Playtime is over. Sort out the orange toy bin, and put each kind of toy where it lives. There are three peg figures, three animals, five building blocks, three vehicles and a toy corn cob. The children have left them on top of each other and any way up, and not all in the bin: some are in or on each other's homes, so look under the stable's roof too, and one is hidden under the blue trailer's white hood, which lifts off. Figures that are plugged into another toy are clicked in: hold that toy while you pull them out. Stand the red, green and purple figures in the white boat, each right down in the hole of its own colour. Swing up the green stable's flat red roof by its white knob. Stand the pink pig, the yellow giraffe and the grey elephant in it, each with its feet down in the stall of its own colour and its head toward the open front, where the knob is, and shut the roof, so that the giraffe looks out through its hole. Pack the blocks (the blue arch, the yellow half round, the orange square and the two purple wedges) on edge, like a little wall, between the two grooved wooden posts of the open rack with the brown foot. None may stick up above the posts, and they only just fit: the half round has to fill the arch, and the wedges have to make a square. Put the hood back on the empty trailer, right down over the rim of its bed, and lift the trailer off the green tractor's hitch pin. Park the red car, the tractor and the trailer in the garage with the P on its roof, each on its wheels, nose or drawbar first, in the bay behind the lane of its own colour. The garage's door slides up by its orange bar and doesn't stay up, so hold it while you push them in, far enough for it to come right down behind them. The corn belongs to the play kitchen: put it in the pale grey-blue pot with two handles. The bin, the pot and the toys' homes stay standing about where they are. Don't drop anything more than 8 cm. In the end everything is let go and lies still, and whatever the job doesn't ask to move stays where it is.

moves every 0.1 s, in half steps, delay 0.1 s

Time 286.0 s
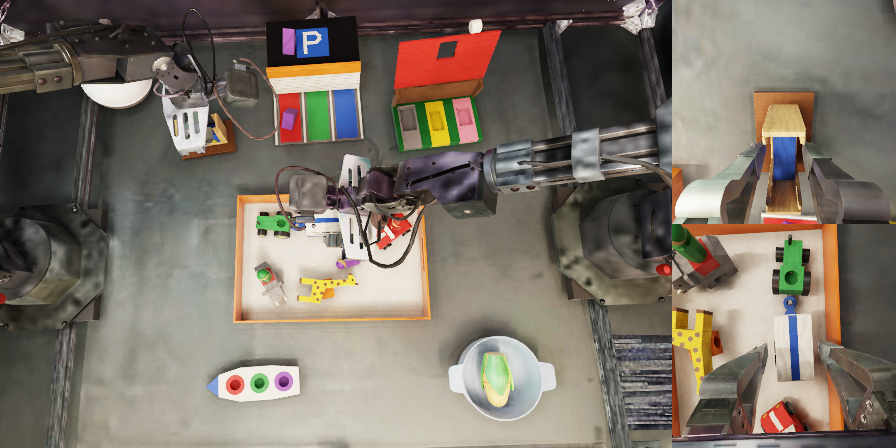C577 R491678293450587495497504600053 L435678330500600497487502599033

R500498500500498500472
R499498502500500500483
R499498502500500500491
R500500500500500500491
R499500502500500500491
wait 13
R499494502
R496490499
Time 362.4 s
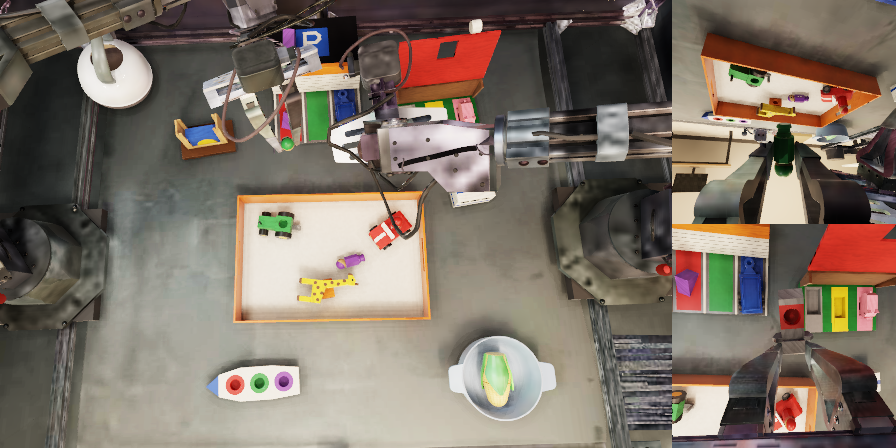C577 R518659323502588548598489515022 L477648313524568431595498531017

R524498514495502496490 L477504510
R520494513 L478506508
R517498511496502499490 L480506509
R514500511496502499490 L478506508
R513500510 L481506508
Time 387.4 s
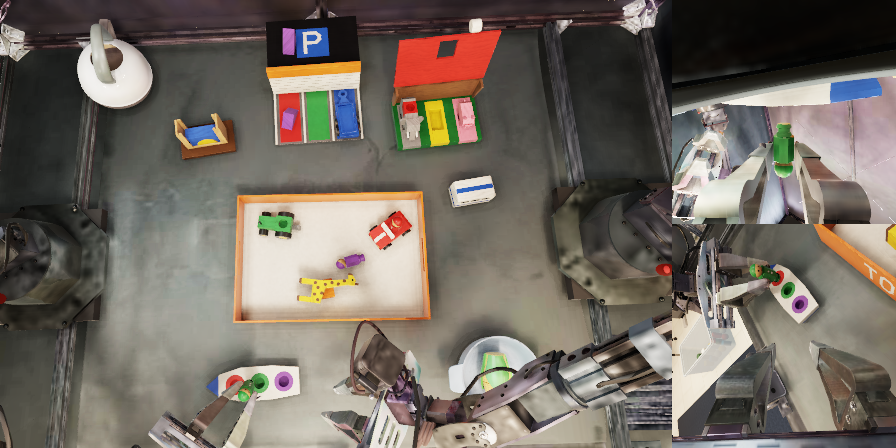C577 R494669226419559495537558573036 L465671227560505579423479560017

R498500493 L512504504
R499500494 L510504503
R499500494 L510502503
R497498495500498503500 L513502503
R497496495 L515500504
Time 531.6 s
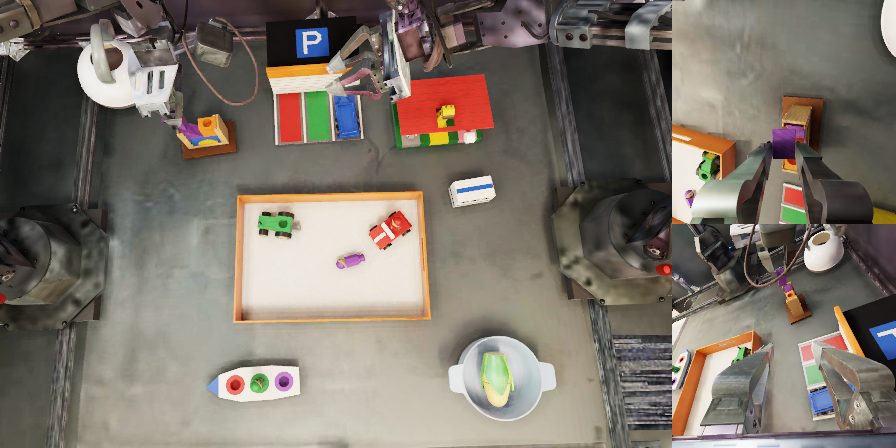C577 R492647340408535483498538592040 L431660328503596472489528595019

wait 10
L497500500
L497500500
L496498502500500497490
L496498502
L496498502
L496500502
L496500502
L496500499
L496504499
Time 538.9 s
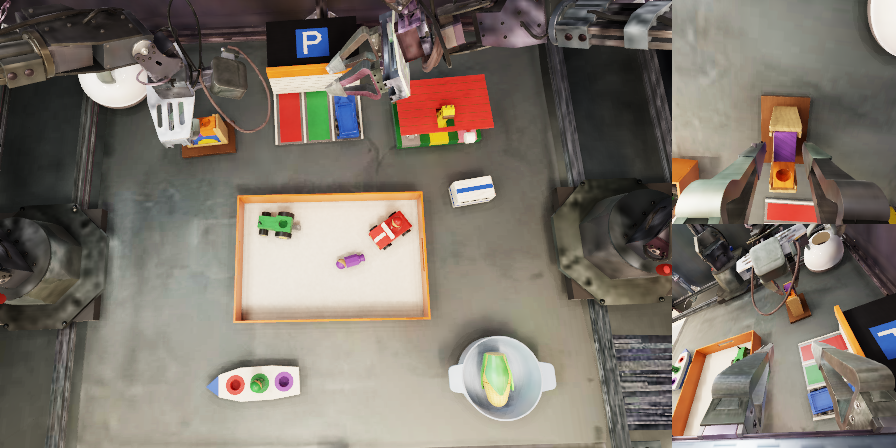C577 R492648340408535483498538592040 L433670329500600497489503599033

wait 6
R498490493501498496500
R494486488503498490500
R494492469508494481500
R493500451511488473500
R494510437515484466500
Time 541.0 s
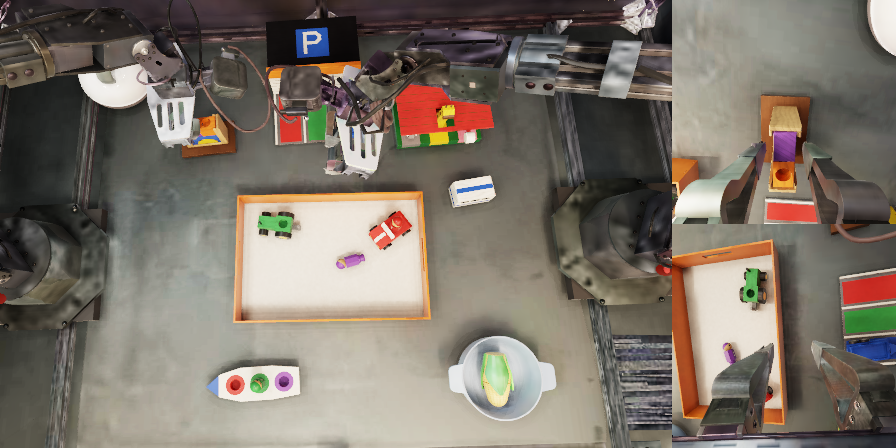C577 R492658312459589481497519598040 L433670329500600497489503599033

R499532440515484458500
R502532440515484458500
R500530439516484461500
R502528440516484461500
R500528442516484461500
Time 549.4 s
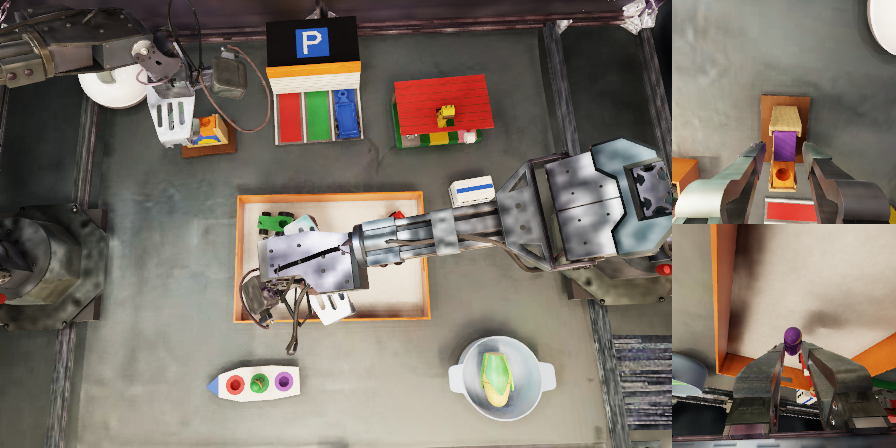C577 R499677273535594501459514590017 L433670329500600497489503599033

R474450456468480533490
R474452456468480531490
R472454458468480531490
R474458459468482531490
R473460460468482533490
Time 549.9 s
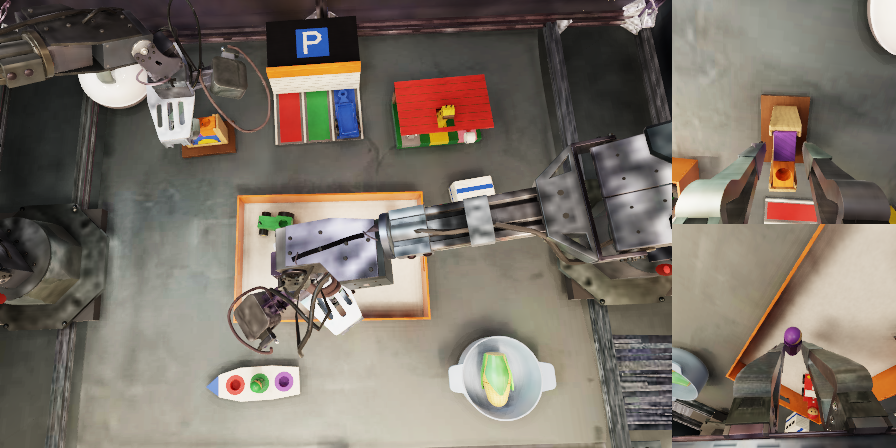C577 R494672263517597483442524577017 L433670329500600497489503599033

R471462459468482533490
R472468458467482532490
R474472459467482532490
R474474459467482532490
R476476460468482531490
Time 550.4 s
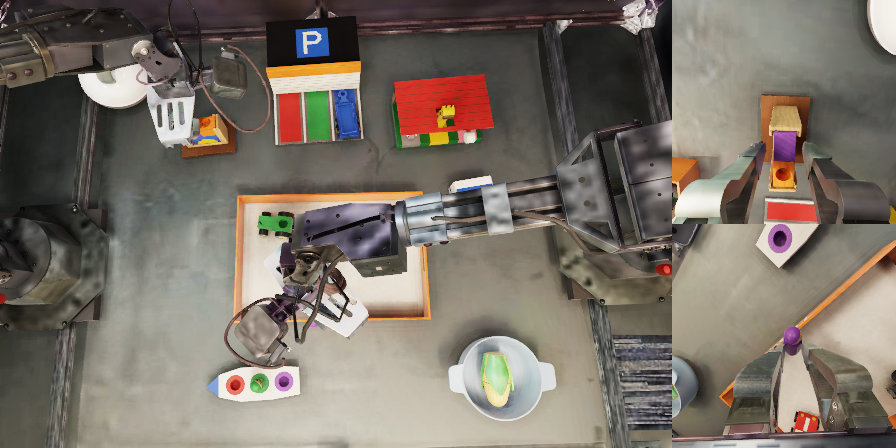C577 R488671254502592461425526560017 L433670329500600497489503599033

R474480459468482531490
R474484459468484531490
R472492458466484529490
R472502458466484527490
R471508456467484525490
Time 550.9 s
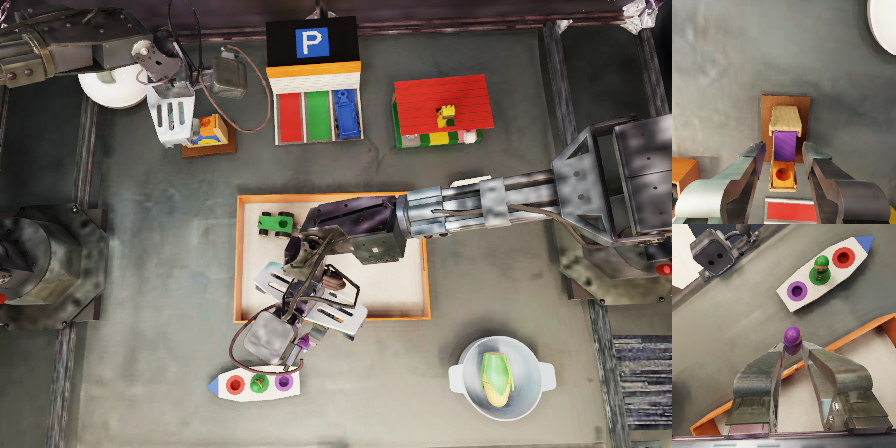C577 R482670244490580441411519541017 L433670329500600497489503599033

R472510455467484525490
R472510455469484523490
R473506460470486522490
R477498469475490518490
R479494475480492515490
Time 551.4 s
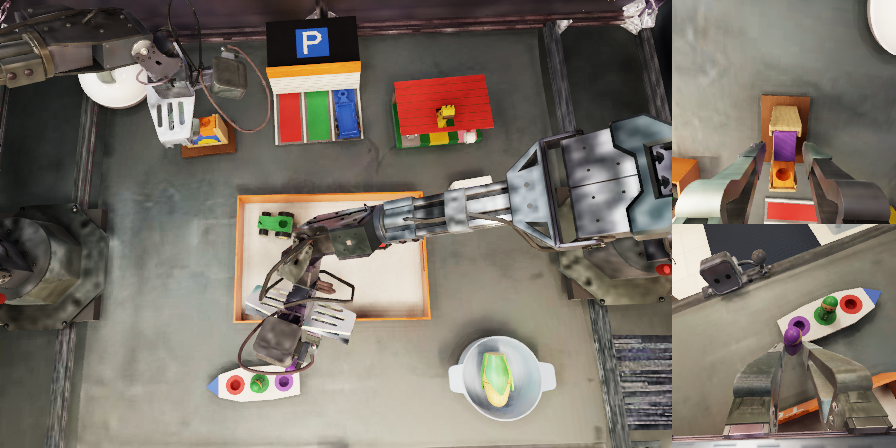C577 R477675235488563424403510524017 L433670329500600497489503599033

R482490478483494515490
R483488479484494513490
R485488480487494510490
R488490486489496507490
R490488484491496505490
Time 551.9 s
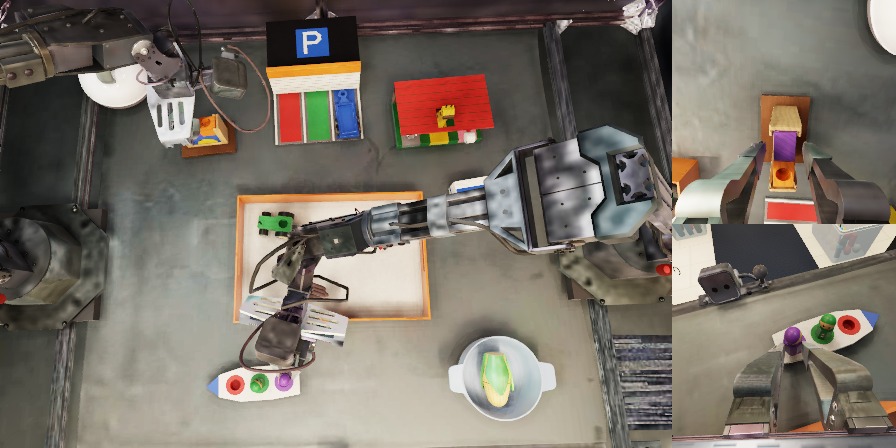C577 R475676231487554417402504518017 L433670329500600497489503599033

R490486484492496507490
R491486483492498507490
R494484485493498505490
R496486489
R497486490
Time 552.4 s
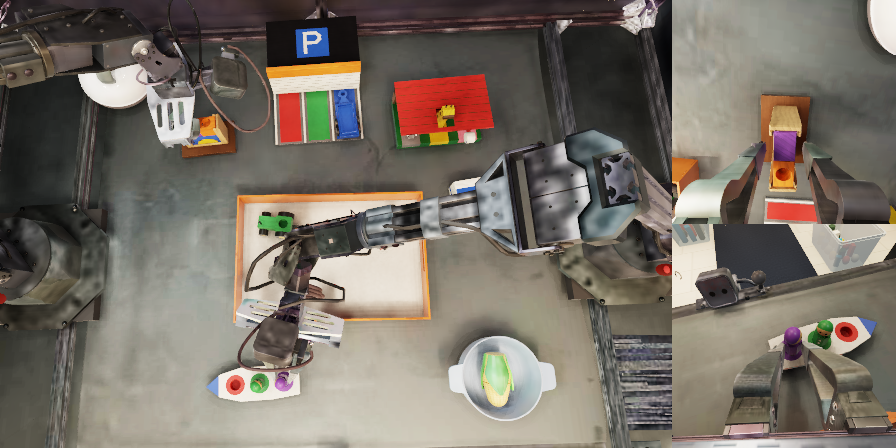C577 R473676229487551415401502517017 L433670329500600497489503599033

R497484490
R497484490
R497486490
R498488493
R499492494
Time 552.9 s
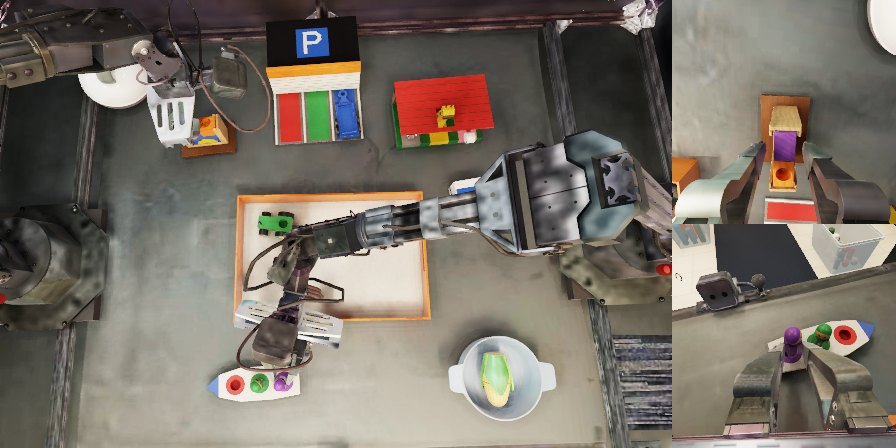C577 R473675229487550415401502516017 L433670329500600497489503599033

R500494497
R500496500
R499496502
R497496500
R499496502
hold
hold
R499496502
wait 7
R499496502
hold
R502498501503500500490
hold
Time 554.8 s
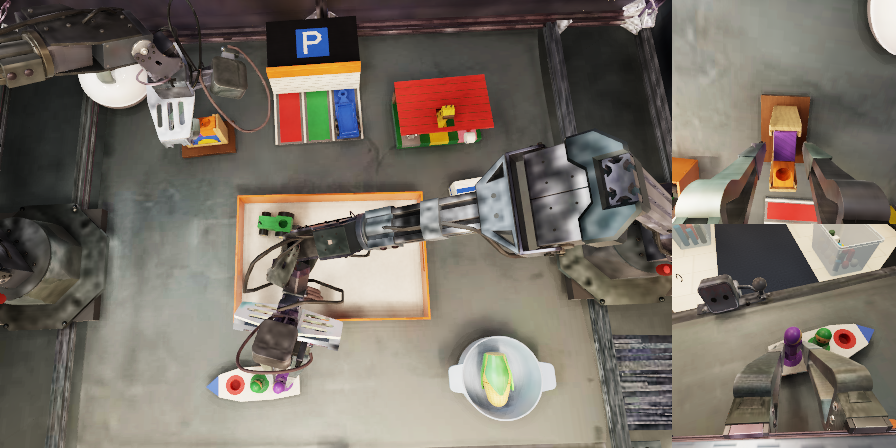C577 R473674228487550414401501516017 L433670329500600497489503599033

R500500500
R502510501
R502516501501500496490
R504520501
R506526499499500494490
R504526501499500494490
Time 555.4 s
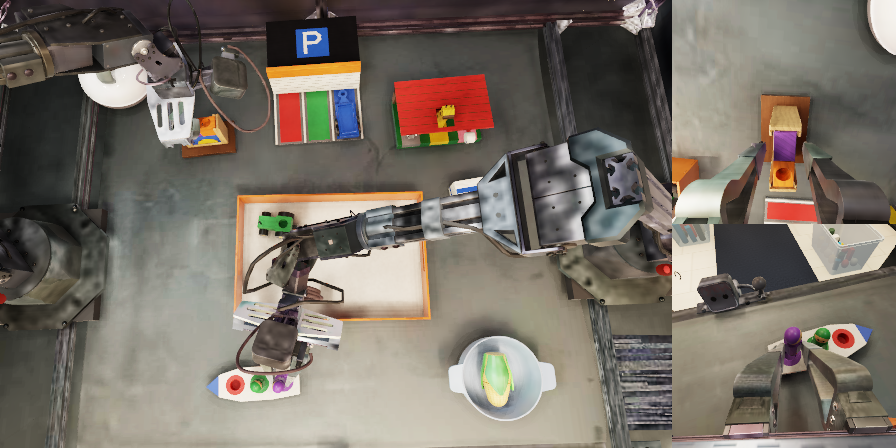C577 R473674228487551415401501516017 L433670329500600497489503599033

R506528499501500493490
R507528501501500493490
R506526499
R506526499
R506530499501500496490
R504532501
R503534500
R504534498500500497490
R503530500
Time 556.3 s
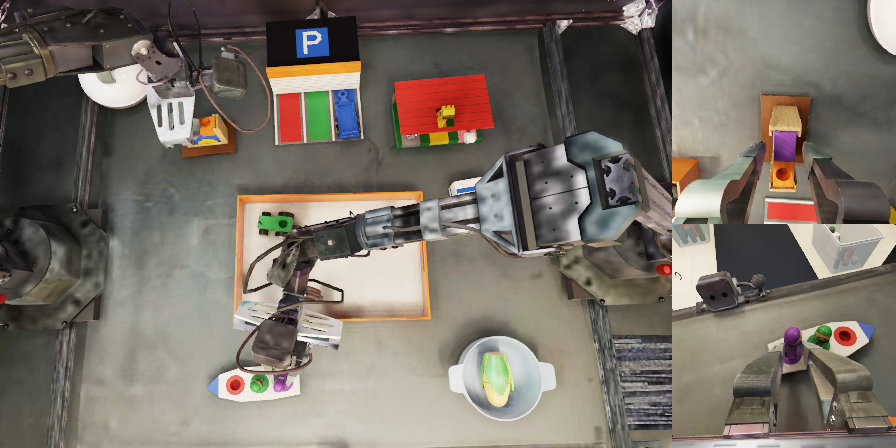C577 R473675228487551415401502516017 L433670329500600497489503599033

R503526500
R506526499
R506526499
R506526502
R504522501
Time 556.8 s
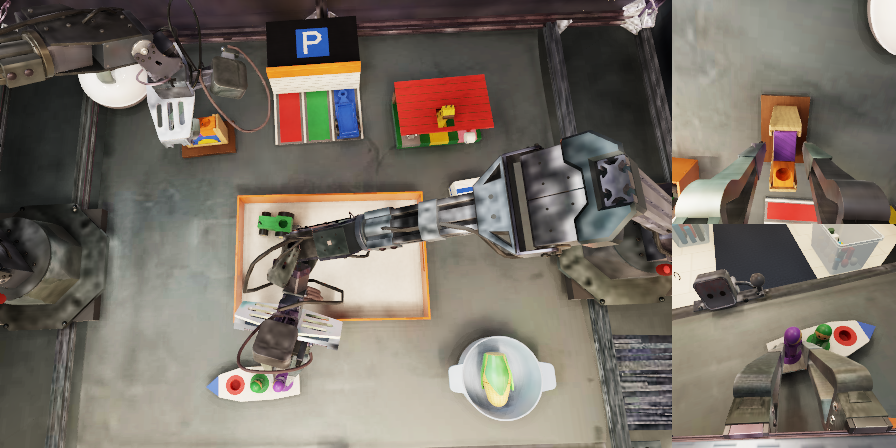C577 R472676228486550415401501517017 L433670329500600497489503599033

R506522499
R506520499
R506518502
R506518499
R506518502
R506518499
R506518499
R506518502
R507520501
R507518501
R507514501
R504508501503498500490
R503502500
R500496500502500501490
R497488500
R497488500
R496486502500500503490
R499486502
R500486503502500501490
R504486501
R508486503503498500490
R506486505
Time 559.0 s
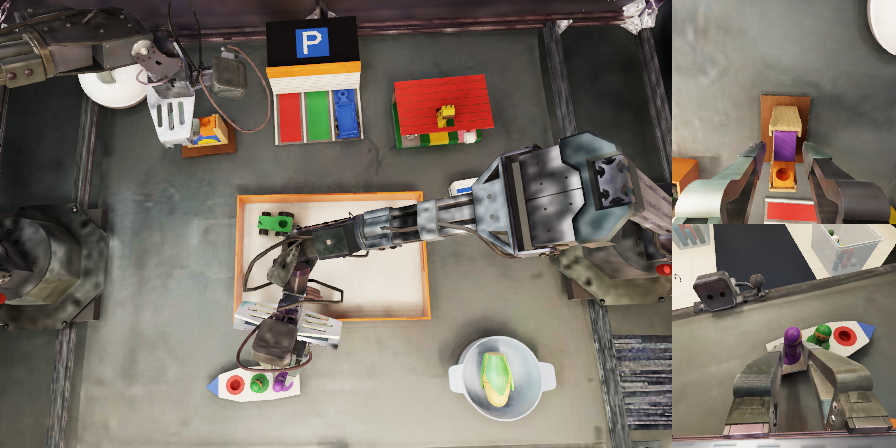C577 R472676228486550414401501516017 L433670329500600497489503599033

R504486501
R504486501
R500482500
R499480502
R500482500
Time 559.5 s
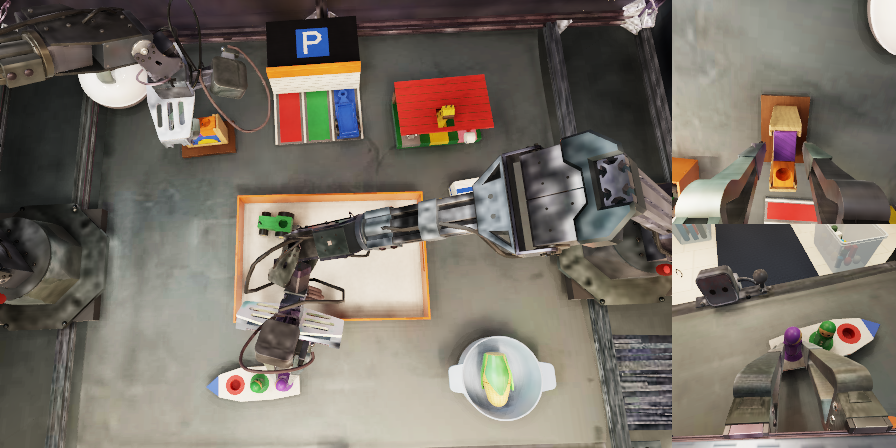C577 R473677229488551415401502515017 L433670329500600497489503599033

R500482500
R498484499
R497486500
R497494500
R497494500
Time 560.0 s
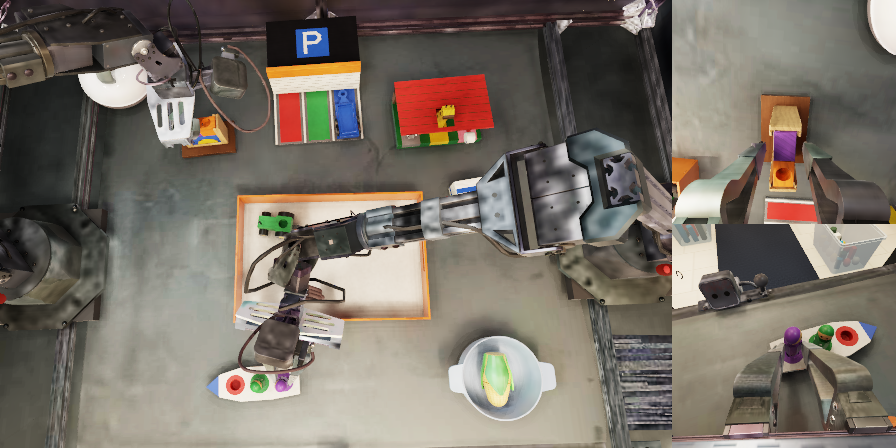C577 R473675229487551415401501515017 L433670329500600497489503599033

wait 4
R500502500
hold
R499506502
R502512501
R503516500
R503522500
R503520500
R504522501
R504524501
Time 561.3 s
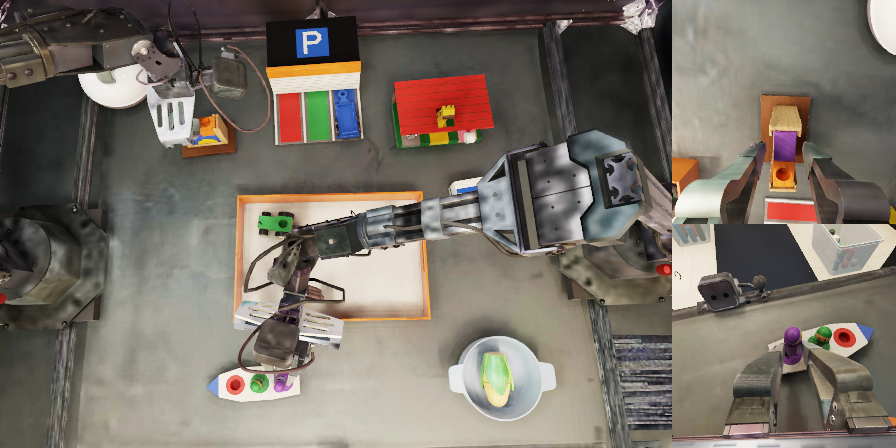C577 R473674229487550415401500516017 L433670329500600497489503599033

R504524501
R506528499
R506530499
R506534499
R504536501
R504534501
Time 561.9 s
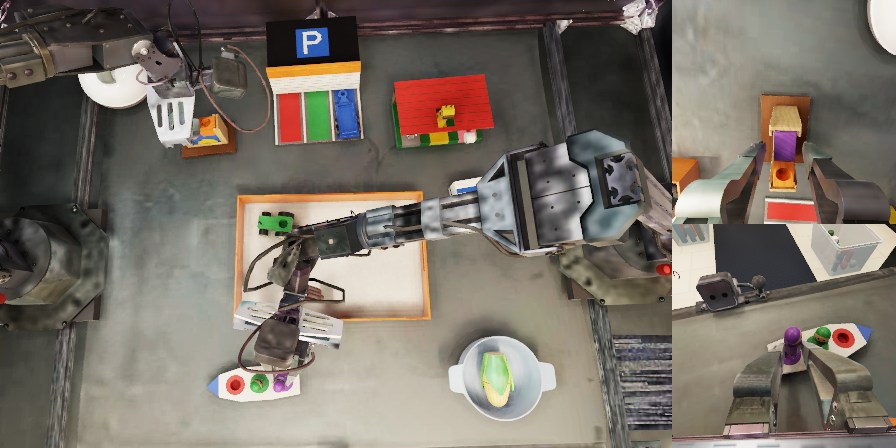C577 R473675229486550415401500516017 L433670329500600497489503599033

R504530501
R504528501
R504528501
R504520501
R504518501
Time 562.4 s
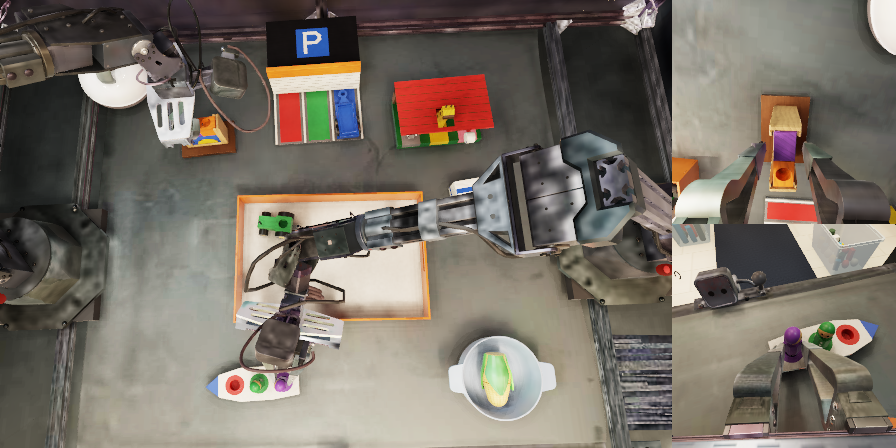C577 R473677228487550415401501516017 L433670329500600497489503599033

R502508501
hold
hold
hold
hold
R500500500500500500514
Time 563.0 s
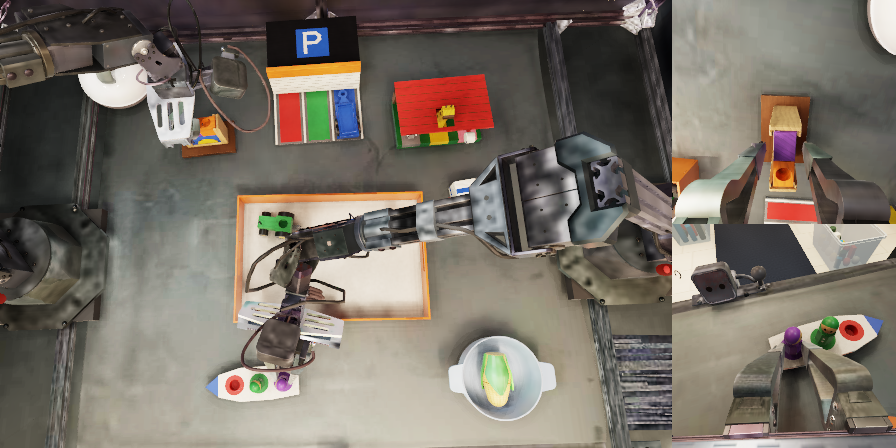C577 R473679229487551415401501516017 L433670329500600497489503599033

R502500501500500500514
R502500501500500500511
hold
hold
hold
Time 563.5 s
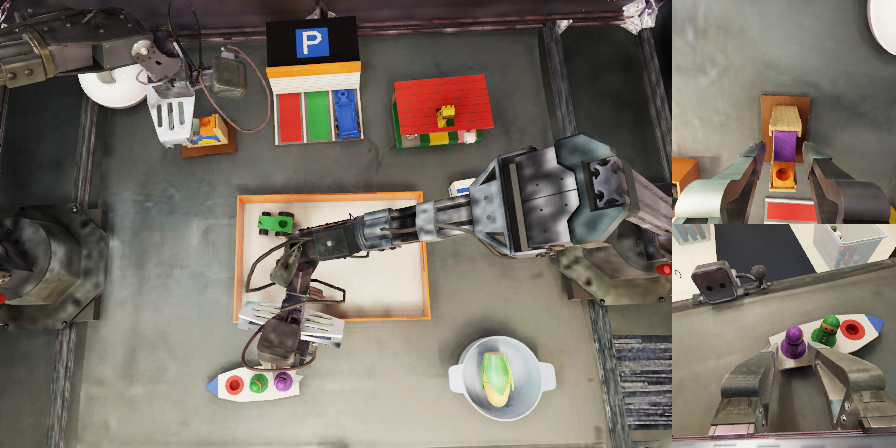C577 R474679229487551415401501516030 L433670329500600497489503599033

hold
R498496503 L502496501
R498492506 L505490504
R499486517 L505486504
R499480527 L506480505
R498472534 L505478504
R497468533 L505476507
R499464533 L505480507
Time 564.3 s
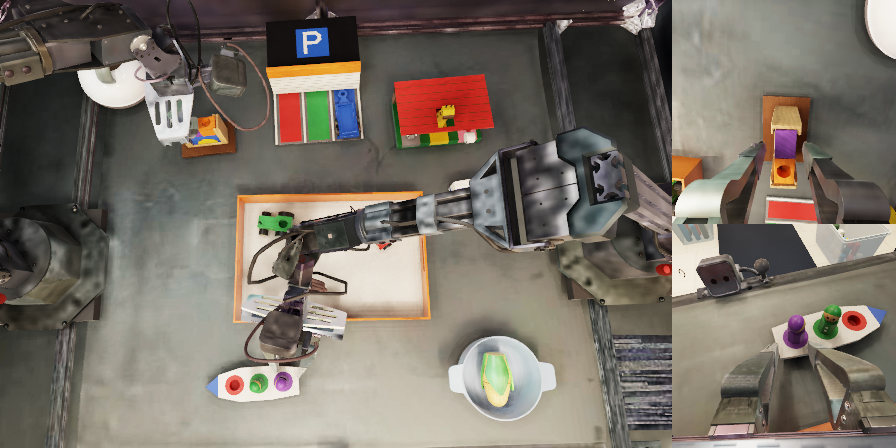C577 R475679232489551415401503515030 L433668329499600496489504599033

R501462534502504504500 L505484504
R505462535 L506486505
R504462534501504506500 L506486505
R505464535 L506486505
R502468532 L506486505
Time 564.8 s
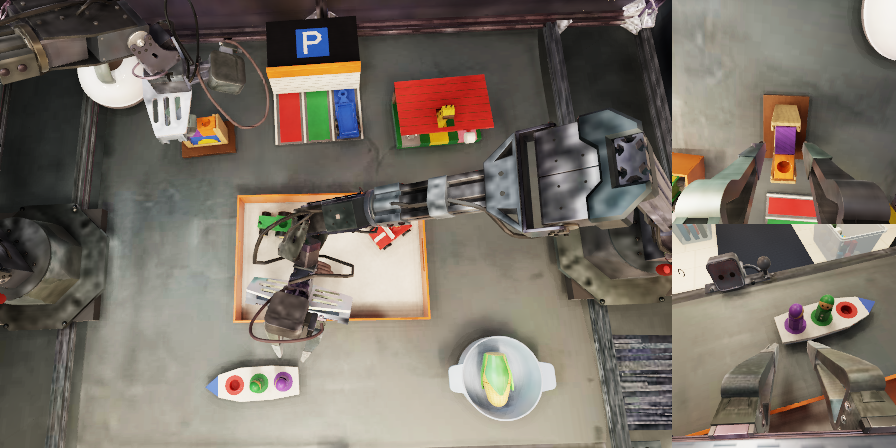C577 R477676238487552415401503516030 L433667329499600496489504599033

R506470531501504506500 L508488503
R512474530502504507500 L509490502
R514472531502506507500 L510490500504498495500
R512474533502506507500 L512492497
R511476534502508504500 L512492497
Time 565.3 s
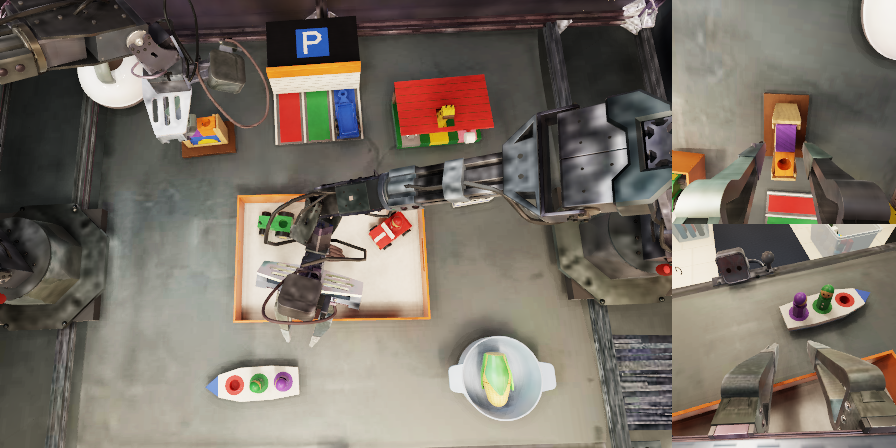C577 R480674244485552416402501518030 L433666329500600497488503599033

R512476533501506506500 L511494493
R515476532502506507500 L509496495
R507478523501506506500 L507496495
R507478523502506504500 L515496491502496494500
R511480524502506504500 L522496489502496494500
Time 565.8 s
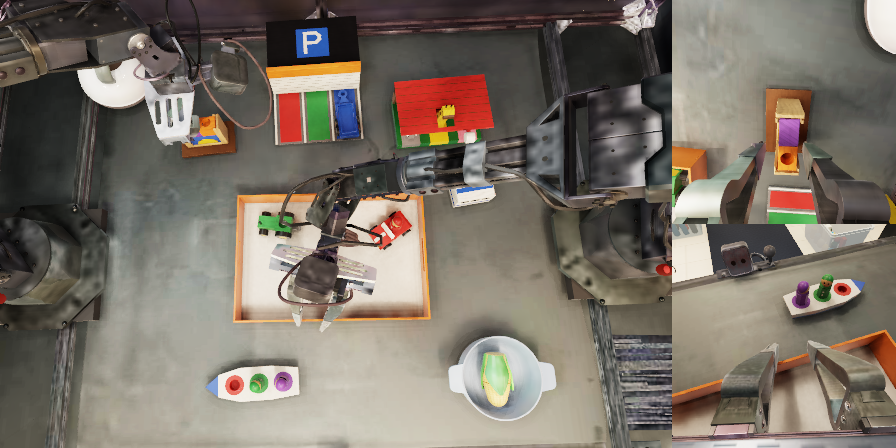C577 R484672249482553417402500521030 L435665329501600498488503599033

R515482530503508505500 L524498486502496494500
R515482532502508507500 L524500483501496496500
R516484531502508507500 L525498484502496494500
R518482532501508506500 L524500483501496496500
R518484532502508504500 L525500484502496497500
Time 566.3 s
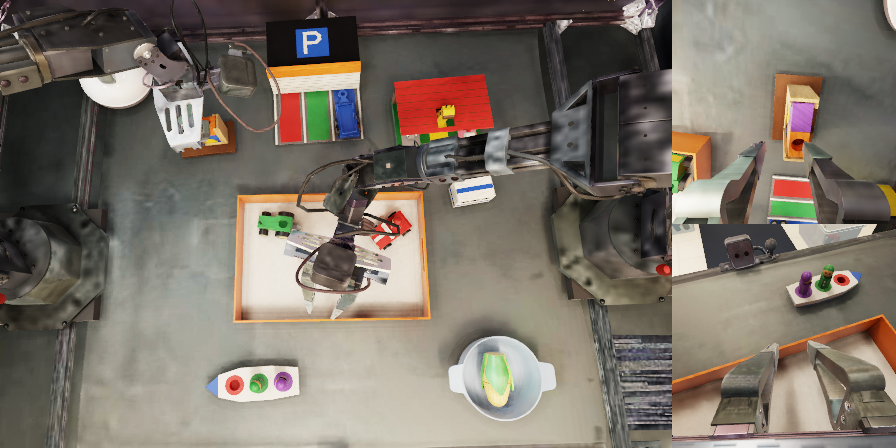C577 R488671254478554419403497525030 L439665326504600499485502599033

R515484530502506504500 L522500485502496497500
R513486528503506505500 L525500484502496497500
R516486528503506505500 L530500485502496494500
R516486531503508505500 L532500485502496494500
R518488532502508504500 L534502483502496494500
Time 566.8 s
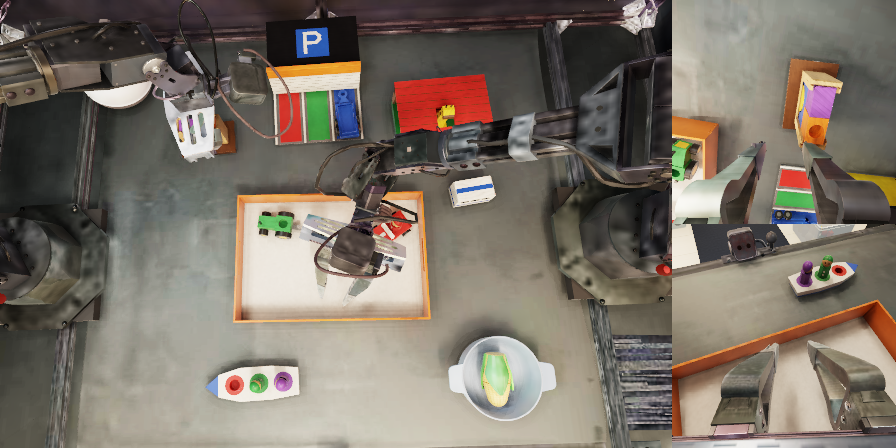C577 R493670260474555421404495528030 L444665323507600501481501598033

R518488532502508504500 L535502485502496494500
R519486531502508504500 L537502486502496494500
R518486529502508504500 L538500487502496494500
R517488527502508504500 L536500487502496494500
R517490527502506504500 L536498487504496495500
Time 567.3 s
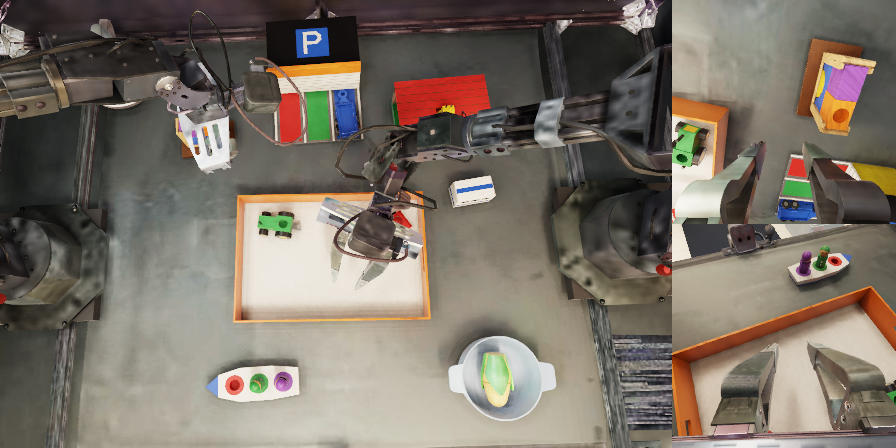C577 R497669266469556423406493533030 L450666319510599502478500597033

R518490529502506504500 L537498489505496494500
R519490531502508504500 L538500487505496494500
R519490531502508504500 L538498487503496492500
R520492529503508502500 L538500487502496494500
R520492529503506502500 L538498487502494494500
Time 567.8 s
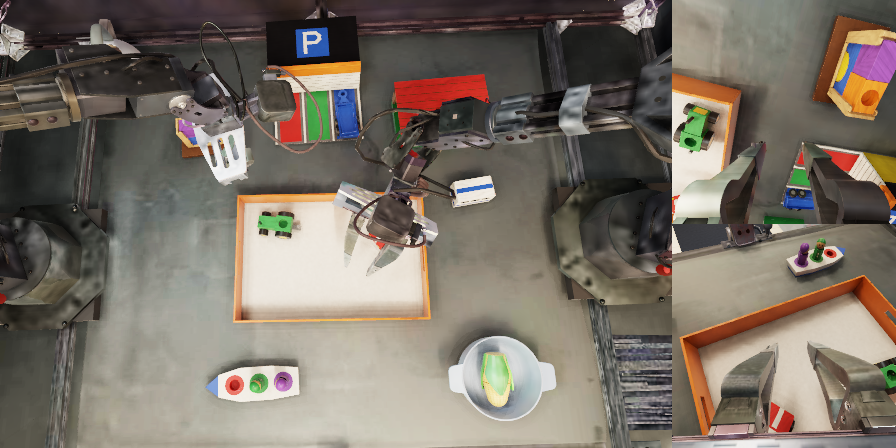C577 R502668271465556425407490536030 L457666315514599504474499597033

R519492531502506504500 L538500487502496494500
R519494528502506504500 L534498489505496494500
R522494527502506501500 L536498490505496494500
R520494526502506501500 L537498489503496492500
R520494529503508502500 L538498487502496494500
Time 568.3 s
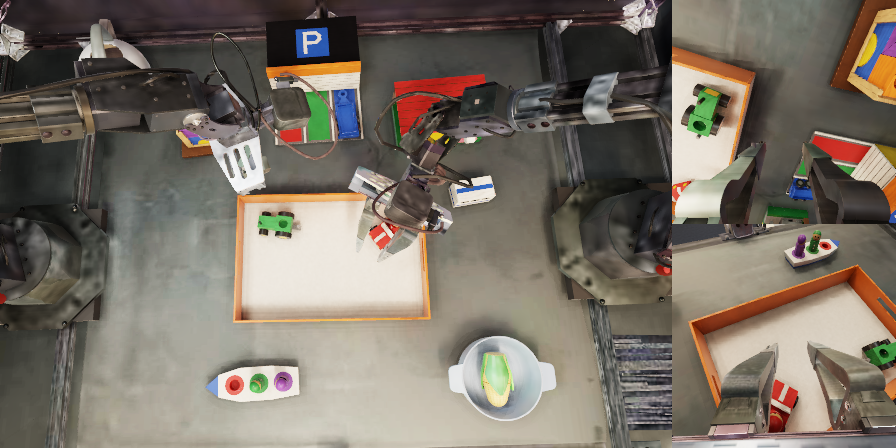C577 R506667277461557428409487540030 L463667312517598507470499595033

R523494529503506502500 L538498487502496494500
R525494530503506502500 L540498486505496494500
R522496530502506501500 L540498486505496494500
R523496529500506503500 L540498486503496492500
R521498525502506501500 L536498487503498492500
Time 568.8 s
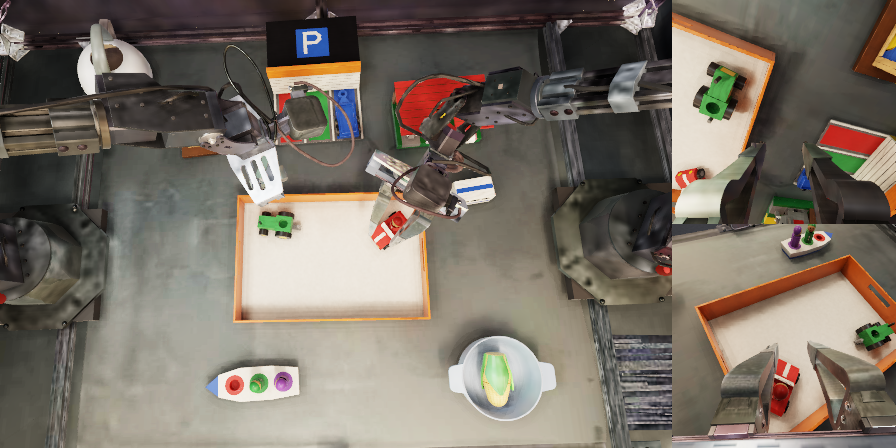C577 R510666283456558431411485543030 L469667308520598509466498594033

R521496525502506501500 L536496490503496492500
R523496526503506502500 L537496489505496494500
R523496529503506502500 L540496486505496494500
R524496527502506501500 L541496484503498492500
R524496527502506501500 L538498484502498494500
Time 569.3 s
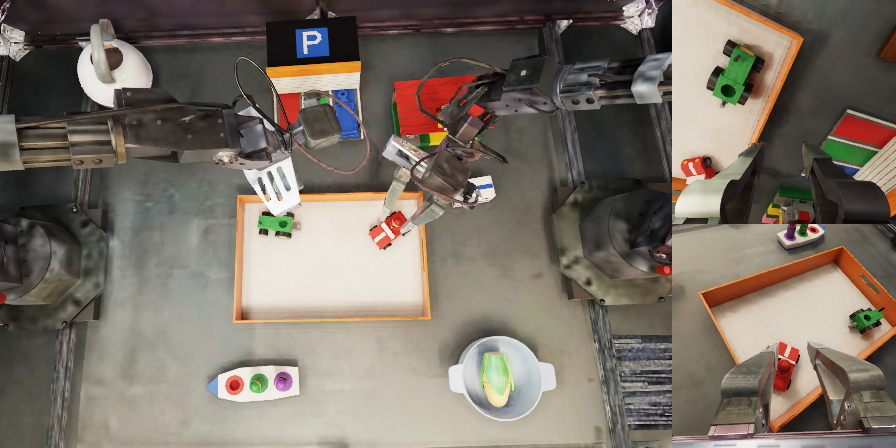C577 R515665288452558434413482547030 L475667305523597512463498593033

R524498527502506501500 L538496487503496492500
R524498527500506503500 L538496487503496492500
R523498523 L538494487503496492500
R523498523502506501500 L537496486503496492500
R523498526502506501500 L537496486505496494500
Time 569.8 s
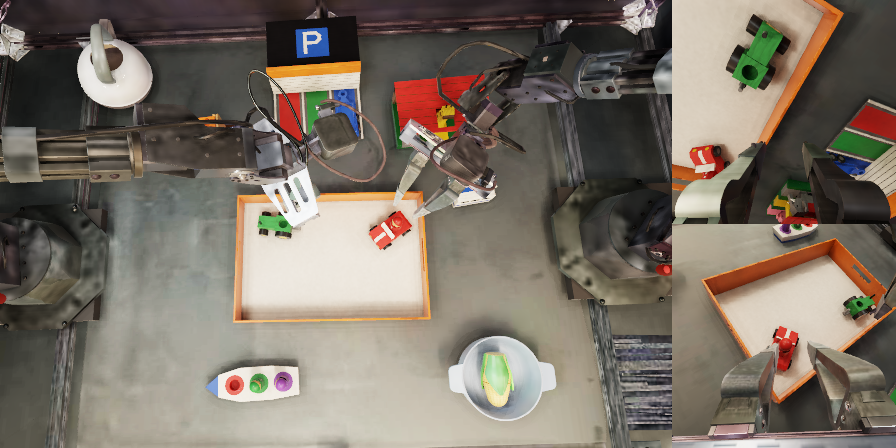C577 R520664294449558437416480550030 L482668302526596514459498591033

R524498527502506501500 L540496486505496494500
R524500527502506501500 L541496484503498492500
R524500527 L541494484503498492500
R526500526502506501500 L538494484503496492500
R526498526502506501500 L540494486503496492500
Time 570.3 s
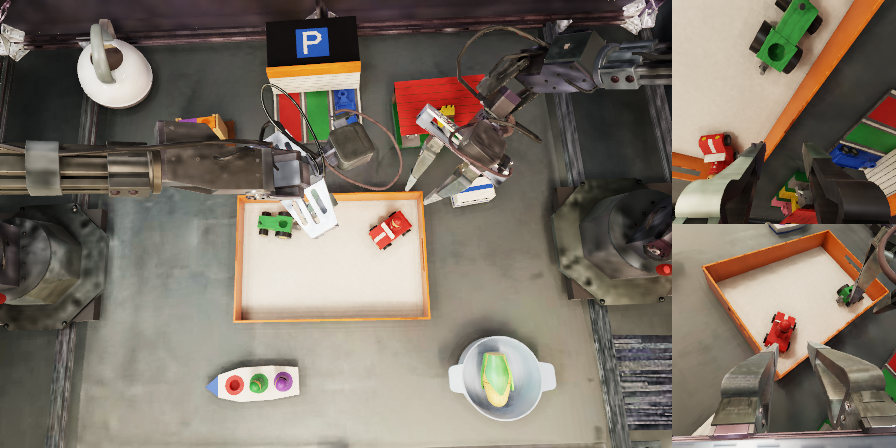C577 R524663300445558440418477553030 L488668299529594517456498590033

R523500523500506500500 L536496487503498492500
R521500519 L537494486503498492500
R519500518500504500500 L538492484503496492500
R518500517 L539494483503496492500
R518500517500504500500 L539492483503496492500
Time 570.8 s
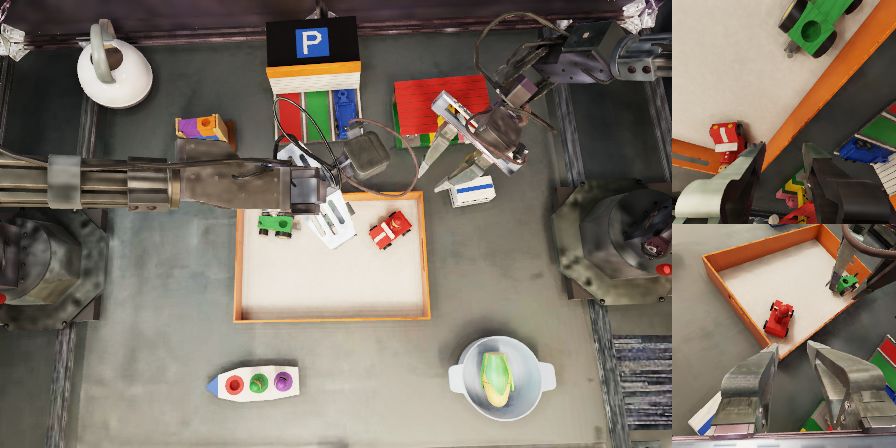C577 R528663305442558443420475555030 L495668295531593519452498588033

R518500517500504500500 L540494486505496494500
R518502517500506500500 L540492486505496494500
R518502517 L538492484505498494500
R516500515500504500500 L535492485503498492500
R512502507 L532490485503498492500
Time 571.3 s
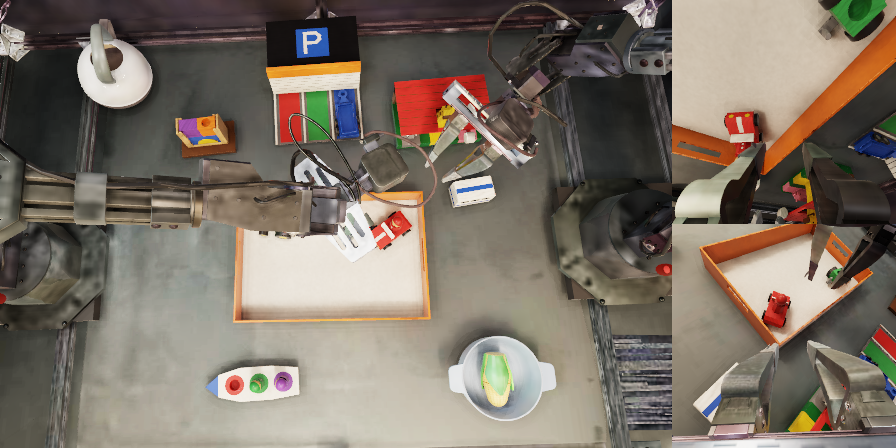C577 R531662309440559445422474557030 L501669292533592522449498586033

R509502505 L531490486503498492500
R509502502 L530490488502498494500
R507502501 L529490490502498494500
R506502502 L525492492504498495500
R504504501 L525490492504498495500
